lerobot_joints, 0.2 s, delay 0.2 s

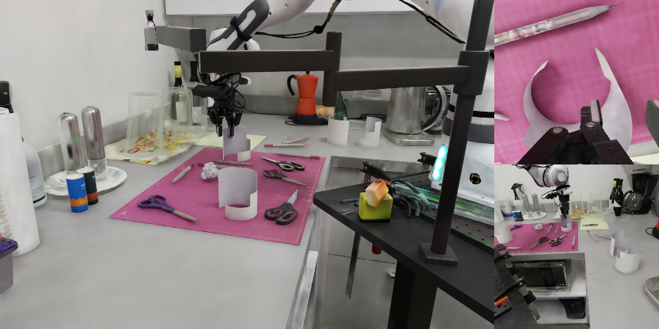R joints 27 57 -5 -74 5 130 77, 681 290 83, 0 0 -100, 83 56 -1, 40. Camera -506 759 413, 86 -40 -33, -42 -91 0
{"j1.pos": 26.8, "j2.pos": 57.3, "j3.pos": -5.0, "j4.pos": -74.1, "j5.pos": 4.8, "j6.pos": 130.3, "j7.pos": 77.0, "grip.pos": 45}

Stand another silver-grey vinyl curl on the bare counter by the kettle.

{"j1.pos": 26.8, "j2.pos": 57.7, "j3.pos": -5.1, "j4.pos": -73.6, "j5.pos": 4.8, "j6.pos": 130.3, "j7.pos": 76.8, "grip.pos": 45}
